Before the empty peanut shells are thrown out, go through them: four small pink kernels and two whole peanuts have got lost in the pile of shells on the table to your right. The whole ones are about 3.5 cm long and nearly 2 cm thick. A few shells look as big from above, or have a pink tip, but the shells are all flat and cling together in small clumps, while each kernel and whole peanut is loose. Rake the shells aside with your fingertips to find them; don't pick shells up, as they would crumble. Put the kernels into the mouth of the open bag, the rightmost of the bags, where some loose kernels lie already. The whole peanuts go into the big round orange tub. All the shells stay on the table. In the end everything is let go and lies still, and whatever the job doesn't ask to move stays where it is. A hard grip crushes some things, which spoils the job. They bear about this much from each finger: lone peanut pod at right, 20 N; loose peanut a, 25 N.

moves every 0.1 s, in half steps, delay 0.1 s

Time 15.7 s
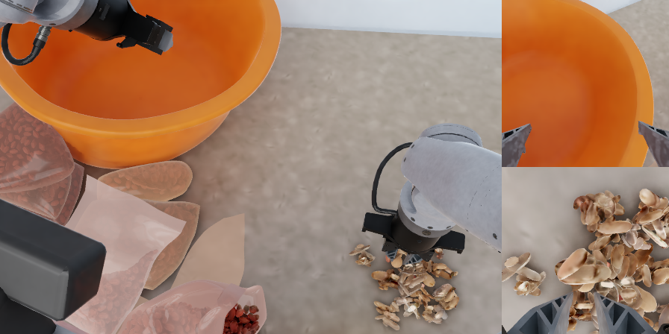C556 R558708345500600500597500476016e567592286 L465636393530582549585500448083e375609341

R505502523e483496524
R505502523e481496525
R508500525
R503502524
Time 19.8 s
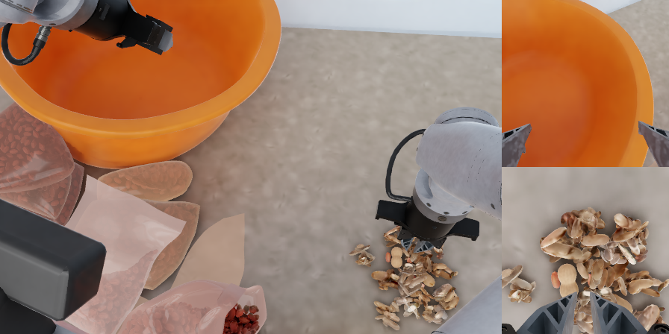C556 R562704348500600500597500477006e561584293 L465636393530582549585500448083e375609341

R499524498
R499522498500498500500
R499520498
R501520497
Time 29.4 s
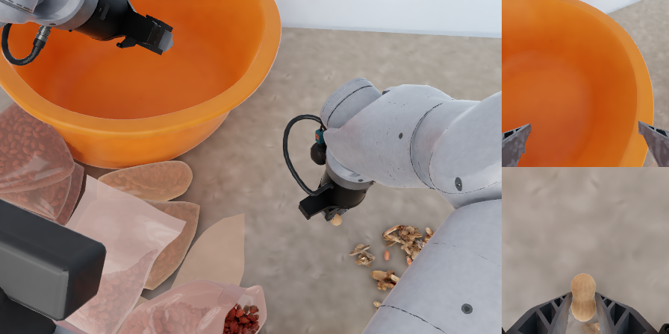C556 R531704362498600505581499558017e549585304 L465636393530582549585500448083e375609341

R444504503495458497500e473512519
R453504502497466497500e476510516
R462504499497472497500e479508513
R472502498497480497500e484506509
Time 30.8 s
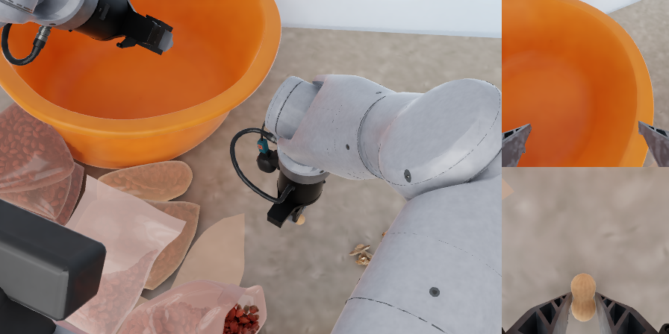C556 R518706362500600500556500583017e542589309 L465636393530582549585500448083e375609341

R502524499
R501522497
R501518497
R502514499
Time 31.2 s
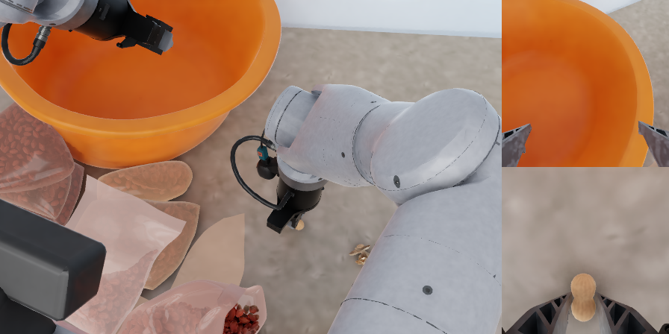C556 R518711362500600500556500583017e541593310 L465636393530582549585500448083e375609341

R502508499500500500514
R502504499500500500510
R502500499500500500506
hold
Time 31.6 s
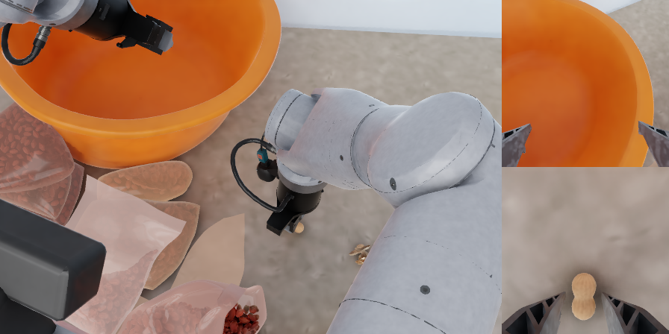C556 R518712362500600500555500583027e540593310 L465636393530582549585500448083e375609341

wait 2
R502488499
R502476499
R503472501
R500470500
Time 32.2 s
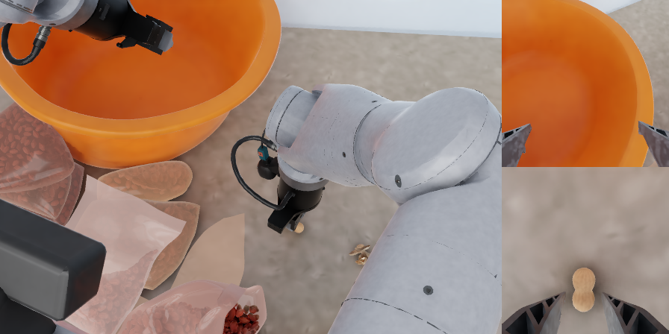C556 R519709362500600500555500583027e541591310 L465636393530582549585500448083e375609341

R500468500
R500472500
R500484500
R498494501e494490502
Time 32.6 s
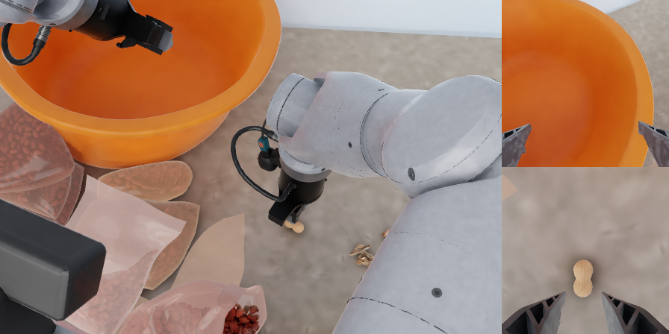C556 R519704362500600500555500583027e542588309 L465636393530582549585500448083e375609341

Re492494502
hold
hold
hold
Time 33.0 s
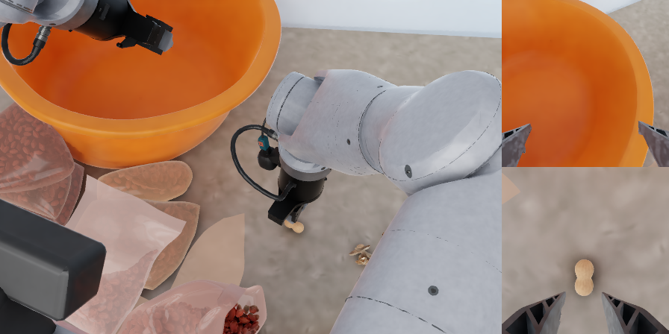C556 R518704362500600500555500583027e542587309 L465636393530582549585500448083e375609341

R511500501502498499500e504498499
R539500504506492498500e516494491
R581500504511484494500e531488480
R614498495511476494500e545484469
R634498478509468495500e554480460
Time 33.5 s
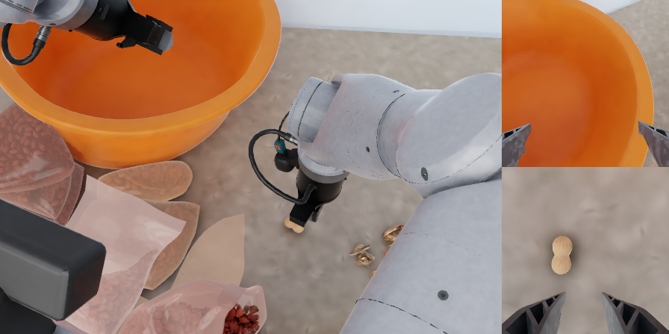C556 R528704364501600506546494588027e545585307 L465636393530582549585500448083e375609341

R642498457505464494500e560480452
R638500431499464496500e560480445
R625500412493464498500e557482442
R609502400489466499500e551484442
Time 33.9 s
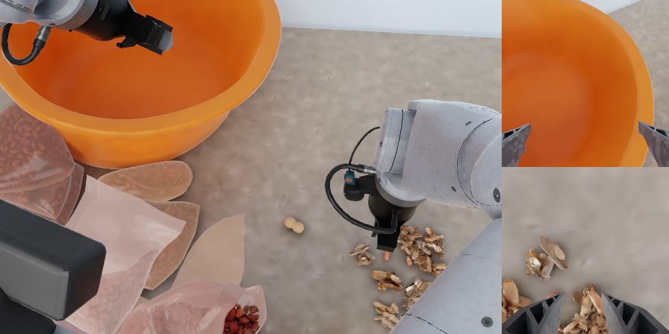C556 R555704354502600509519491598027e556581298 L465636393530582549585500448083e375609341

R586502401488472502500e542488449
R561502414489480504500e531492459
R536502442490488503500e519496473
R516500476496496501500e507500489
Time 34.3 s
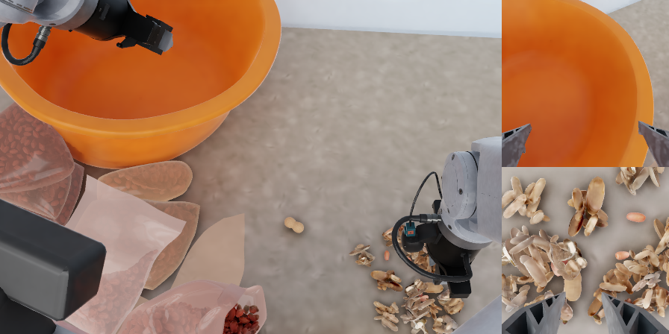C556 R570704337500600501499499600027e563579289 L465636393530582549585500448083e375609341

R503500495
hold
hold
hold
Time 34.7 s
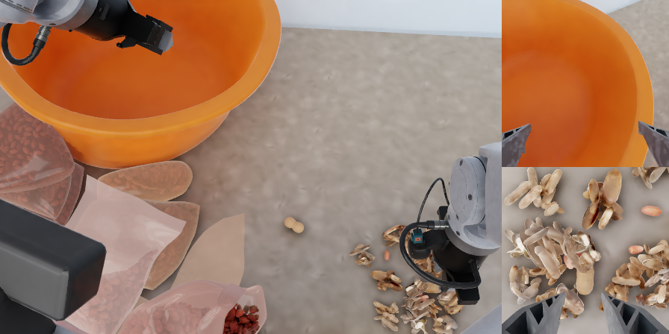C556 R571704335500600500498500600027e564579288 L465636393530582549585500448083e375609341

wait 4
L503500501e501500502
L511504503499502498500e505502503
L524508503498504494500e510504505
L537512503498506492500e516506510
L548518506498506492500e521508514
L559520507497508490500e528508516
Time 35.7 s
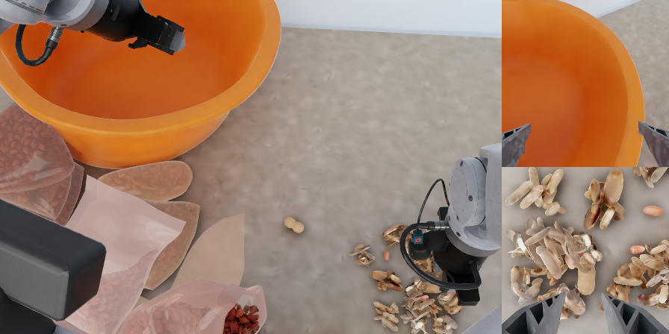C556 R571704335500600500498500600027e564579288 L470638394535581548584496445083e377610342

L568524503497512490500e531510518
L576526503497514490500e536510520
L584530499496516489500e540510521
L589532497499518490500e542510520
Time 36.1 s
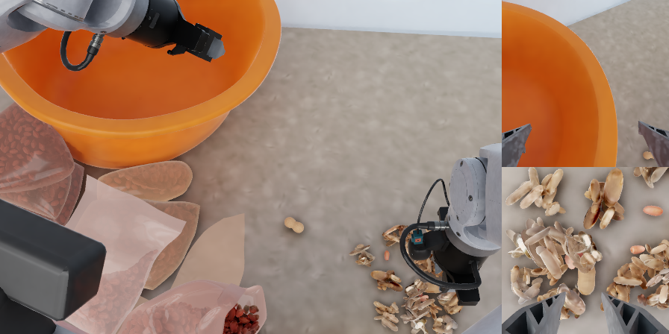C556 R571704335500600500498500600027e564579288 L485642395545578543578489438083e384612346

L594536491499522492500e548508520
L600540483499524492500e553508521
L598544479502526493500e555506520
L600548470503530497500e559504519
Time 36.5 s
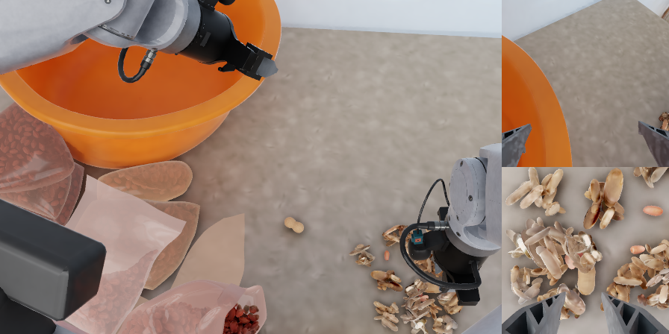C556 R571704335500600500498500600027e564579288 L504649393557574535566484427083e393614350

L597552461504534499500e562502518
L592554454504536501500e564502515
L584562448506538505500e567500514
L578564442507540508500e569496512
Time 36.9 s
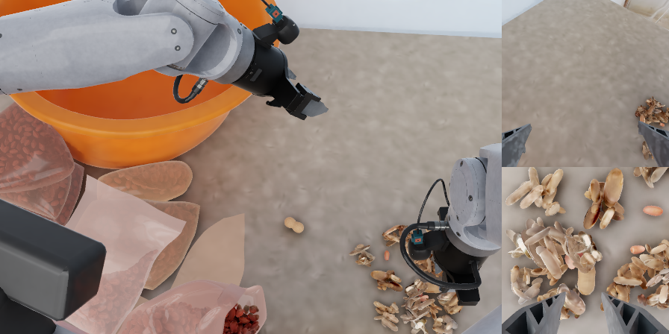C556 R571704335500600500498500600027e564579288 L523660385565573522545487412083e405615353

L566568437507542510500e568494510
L553570437509544514500e567492506
L537576438510544518500e568490503
L525576440509544520500e567490500
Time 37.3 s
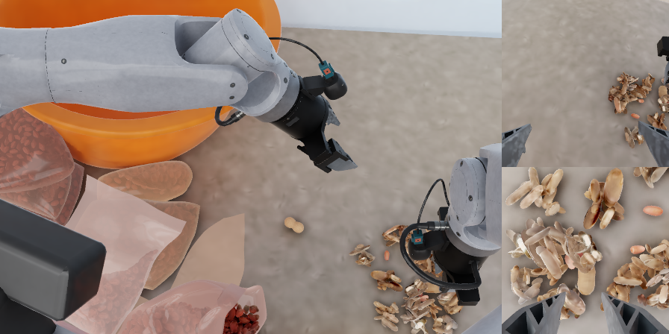C556 R571704335500600500498500600027e564579288 L536674372563577506517494402083e419614355

L512576444510544524500e566488496
L498572454510542526500e563488495
L486568462511540528500e558486492
L475562474512538530500e556486491
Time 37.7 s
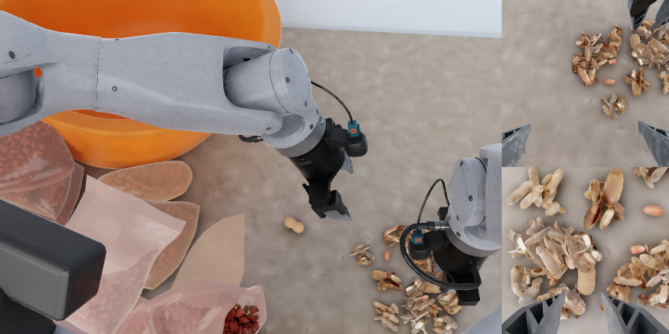C556 R571704335500600500498500600027e564579288 L537689361549587493485501401083e431611354

L467554483512536530500e553486489
L465546494514532529500e549486489
L461540502514528531500e546486487
L461530508512524530500e542486487
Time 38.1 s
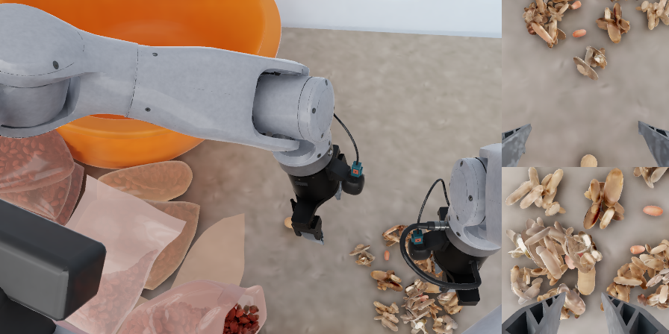C556 R571704335500600500498500600027e564579288 L529700358527596491460503408083e441609352

L461520515513520527500e536488488
L466514519512516524500e528490489
L469508516509514520500e524490490
L476504516507510517500e518492492
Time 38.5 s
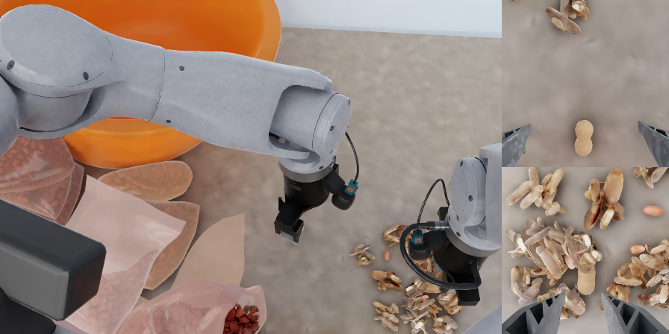C556 R571704335500600500498500600027e564579288 L521705360507600496448501415083e448607350

L483502514507506510500e513494494
L492500507504504507500e508496498
L495500504e506498498
hold
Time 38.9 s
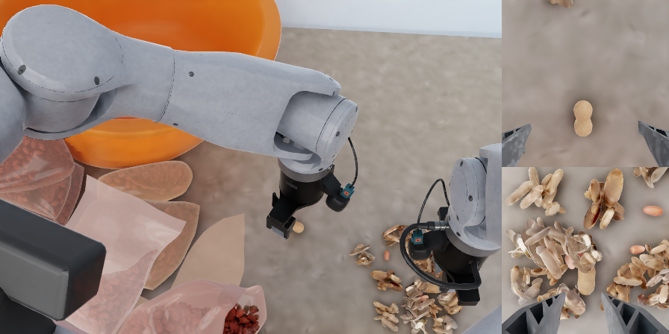C556 R571704335500600500498500600027e564579288 L518705362500600500444500417083e450606349

hold
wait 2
L499508504500500500495
L495518506500500500495
L492526502500498500490
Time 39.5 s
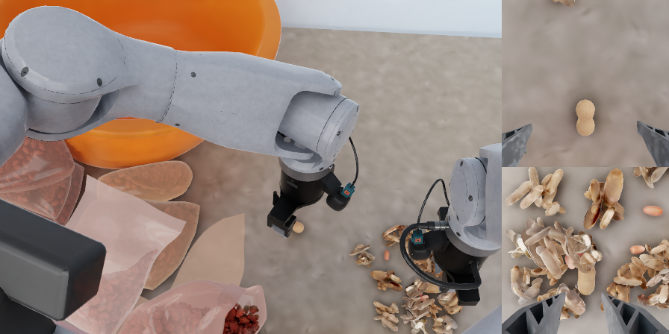C556 R571704335500600500498500600027e564579288 L518706363500600500444500417080e451606348

L494528500500498500490
L496526499500500500490
L497526497500500500490
L499520496498500501490
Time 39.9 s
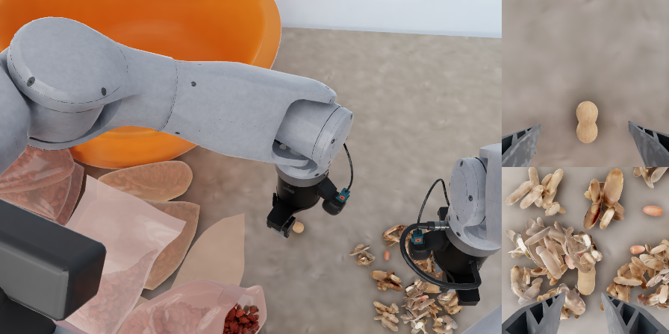C556 R571704335500600500498500600027e564579288 L517710364500600500445500417066e451609348

L497516497498500501490
L497508499500500500490
L497506499500500500490
L497502499500500500490
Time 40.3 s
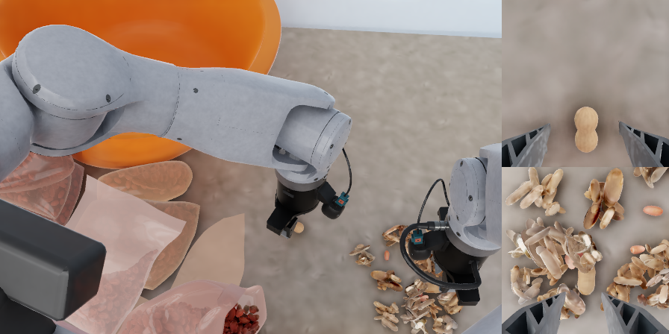C556 R571704335500600500498500600027e564579288 L517713363500600500444500417051e452611347

L497502499500500500490
L497502499501500502490
L498502501501500502490
L499502498500500500490
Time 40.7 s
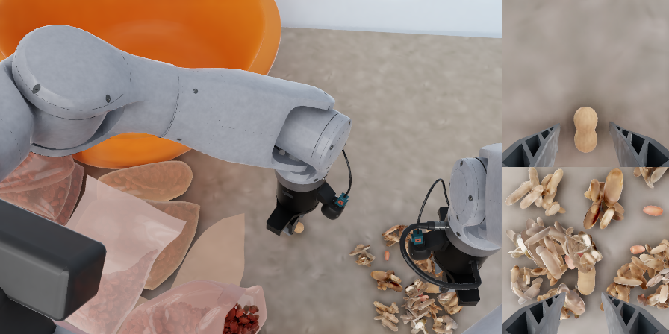C556 R571704335500600500498500600027e564579288 L517713363500600500444500417036e451611347

L499502498500500500490
L499500498498500501490
L500500500500500500490
L502500499500500500490
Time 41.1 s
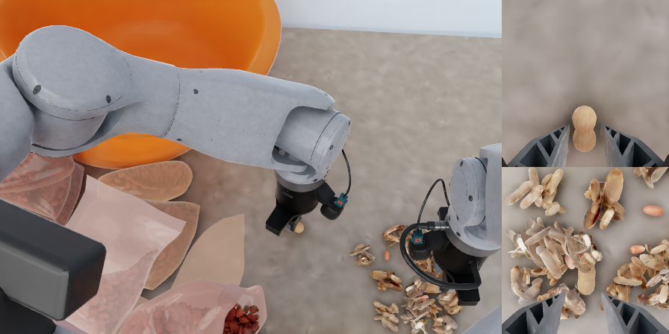C556 R571704335500600500498500600027e564579288 L517713363500600500444500417021e452611347

L499500498500500500490
L500500500500500500492
L500500500500500500495
L500500500500500500495
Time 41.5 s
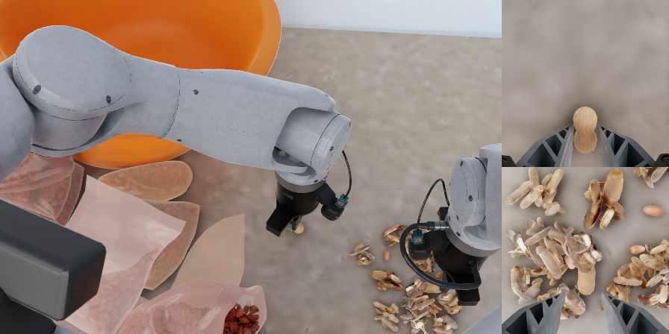C556 R571704335500600500498500600027e564579288 L517713363500600500444500417017e452611347

L500500500500500500505
hold
L500478500
L500456500
L502446506
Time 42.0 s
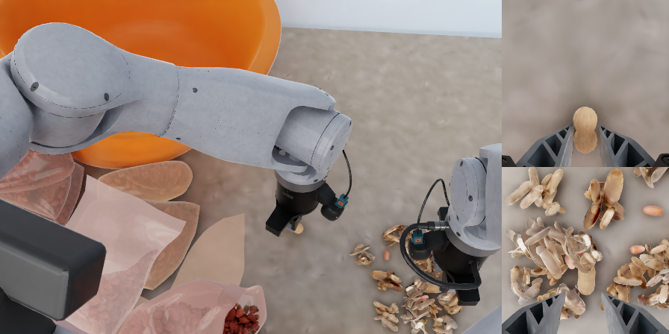C556 R571704335500600500498500600027e564579288 L517711362499600500444500417017e451610348

L502448506
L501470504
L501488504
hold
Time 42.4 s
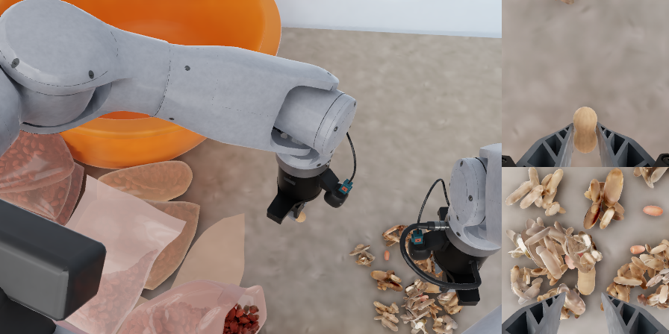C556 R571704335500600500498500600027e564579288 L517703363500600500444500417017e449604350

hold
L495484512e495488504
L483446539503496501500e483462514
L467394574507494502500e465426522
L452346595508490499500e448396523
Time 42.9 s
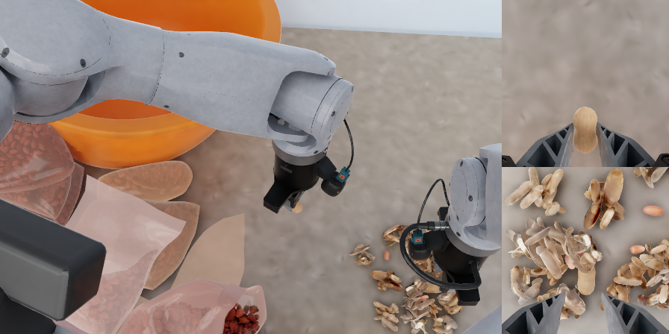C556 R571704335500600500498500600027e564579288 L514696367499600500445499416017e446599351

L442314596510488499500e434376517
L434296584510488497500e425370503
L433300561507490496500e422378491
L437320539506492494500e425394482
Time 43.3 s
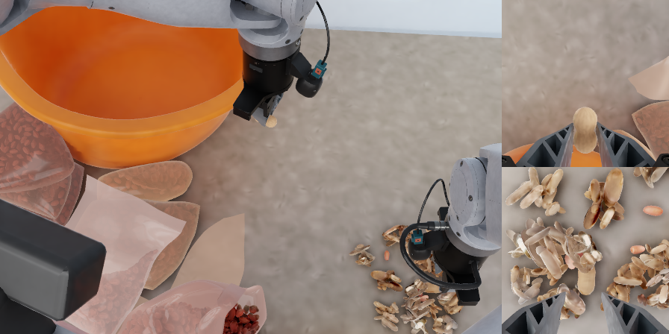C556 R571704335500600500498500600027e564579288 L502660383499600504452503412017e434577353

L447358519506492494500e436420478
L465412509505496496500e459450484
L485464505e483480493
L496494501
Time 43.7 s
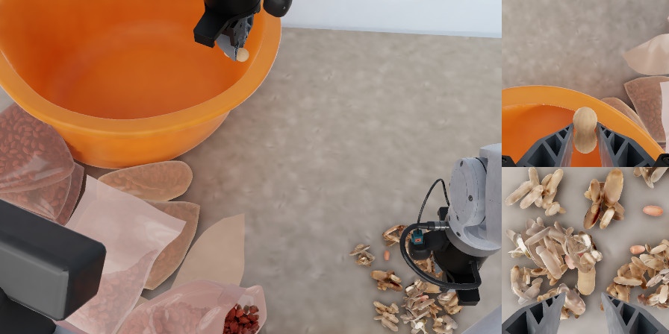C556 R571704335500600500498500600027e564579288 L494636386502600507456507411017e423563350

hold
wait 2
L494518514500498500500e499510504
L480566550497494499500e501534516
L454632594497490497500e500568527
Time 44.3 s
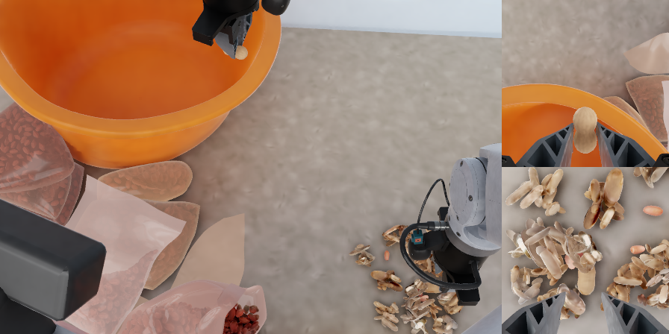C556 R571704335500600500498500600027e564579288 L493638389503600507456508411017e423565351

L421690620499486498500e496596533
L387724620502484499500e493614530
L363730604503484501500e488618523
L355708580506486505500e487612512
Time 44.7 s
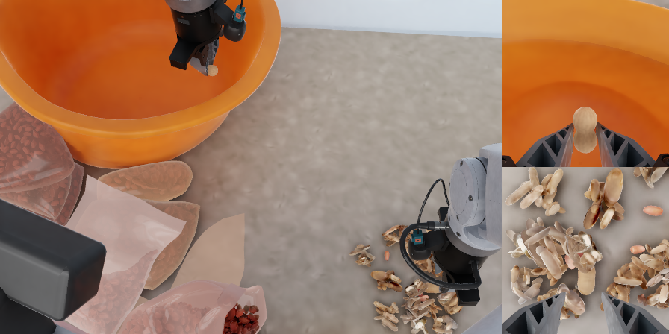C556 R571704335500600500498500600027e564579288 L478675412506599509463511408017e422582356

L372664553508490506500e487590504
L414602525503494503500e489558499
L461542508e496524499
L491508505
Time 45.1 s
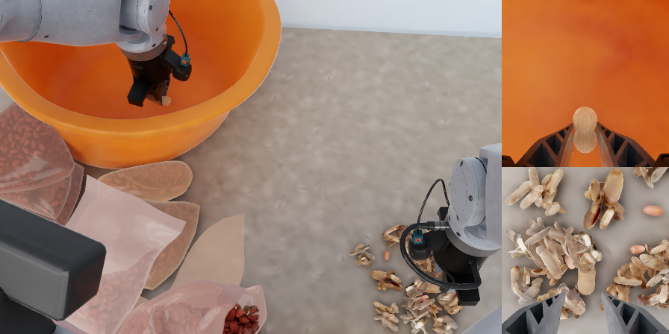C556 R571704335500600500498500600027e564579288 L457703422503599513468513406017e420598358

hold
hold
hold
L500508500
L500516500
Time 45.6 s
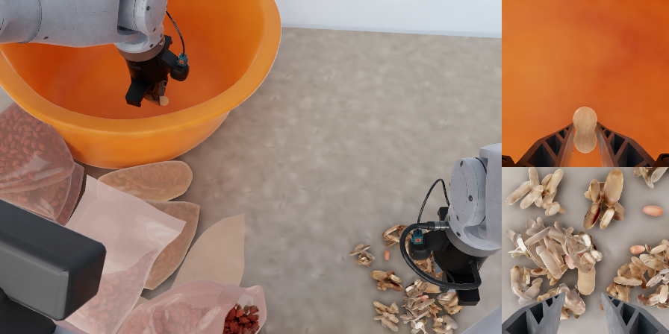C556 R571704335500600500498500600027e564579288 L457703422503599513468513406017e420598358

L499520498
L502520499
L502518499
L502518499
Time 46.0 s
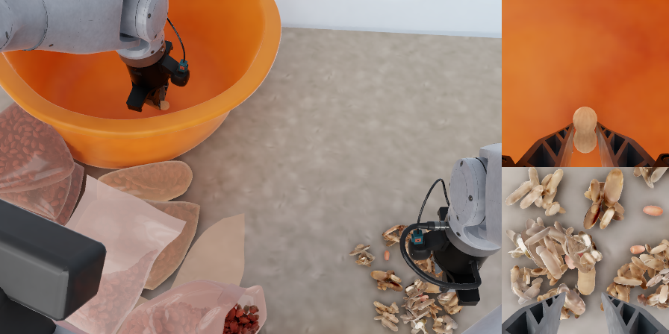C556 R571704335500600500498500600027e564579288 L456707422503599513468513406017e422601357

L502512499502500499514
L502504499502500499512
L500500500500500500507
L499496503
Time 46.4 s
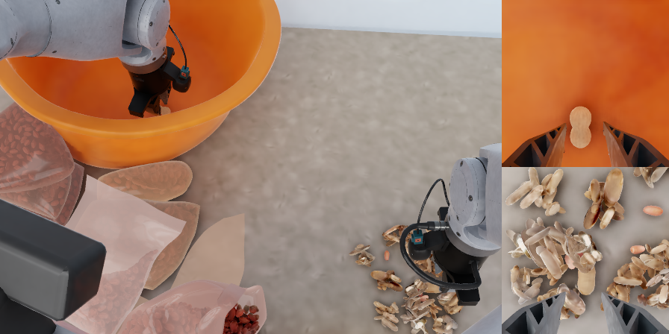C556 R571704335500600500498500600027e564579288 L457709422503599514468514406028e422602357

L499498503
hold
L499486503
L501474502
L501470502
